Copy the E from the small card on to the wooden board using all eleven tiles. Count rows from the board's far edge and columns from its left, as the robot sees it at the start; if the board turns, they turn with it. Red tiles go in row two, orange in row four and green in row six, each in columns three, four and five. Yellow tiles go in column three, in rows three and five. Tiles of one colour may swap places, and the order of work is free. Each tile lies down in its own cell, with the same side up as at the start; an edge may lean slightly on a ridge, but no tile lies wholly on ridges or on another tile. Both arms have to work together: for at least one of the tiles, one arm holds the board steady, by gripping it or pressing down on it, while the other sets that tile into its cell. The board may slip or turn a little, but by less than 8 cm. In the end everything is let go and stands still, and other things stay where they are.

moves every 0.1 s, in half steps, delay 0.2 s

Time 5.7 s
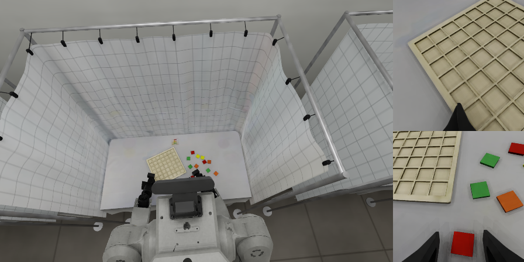C563 R492831335451561562583510555045e560785201 L428829333508562578598510482000e423779183

R496502496 L496506498
hold
hold
hold
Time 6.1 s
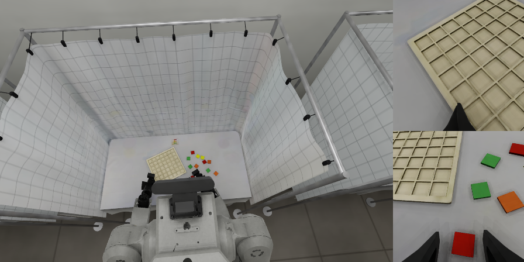C563 R492831335451561562583510555045e560785201 L427829333508563577598510482000e423779183

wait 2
R504502500500500500495 L500508500
R506504502500500500495 L502514498
R508510503 L502516498
R508514501 L504514500
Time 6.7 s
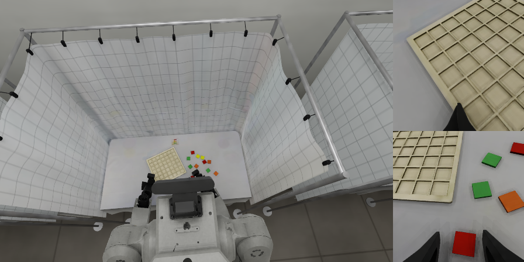C563 R492831335451561562583510555042e560785201 L427831332507564577598510482000e423779183

R508514501 L502514502
R508514503 L502514500
R504508502 L502508500
R502508502 L502508498
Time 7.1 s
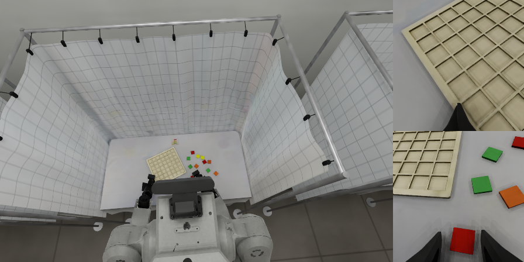C563 R492833334451561562582510556041e560785201 L427834332508563577598510482000e423779183

R502508504 L502512496
R500510504 L502512494
R500508504 L502510496
R500506502500502500475 L502510496
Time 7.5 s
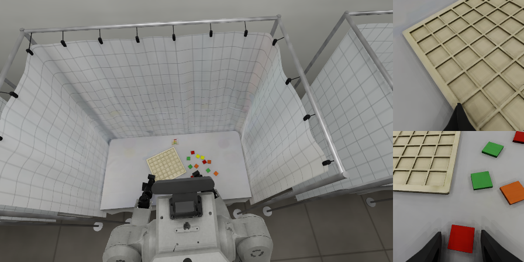C563 R493835334451561562582510556041e561785201 L427834332508562578598510482000e424779183

R502506500500502498475 L502510496
R500506498498500500488 L502510496
R502504500498500500494 L502510496
R504504500498500500494 L500508496
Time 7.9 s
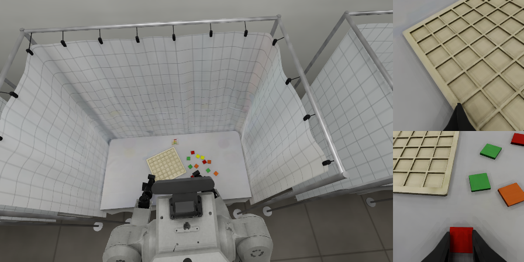C563 R493835335451560563583510556023e561785202 L427834332508562578598511482000e424779183

R502504498498500498494 L500508496
R502504498498500498504 L500508496
R502504500 L500508496
L500508496
L500508496
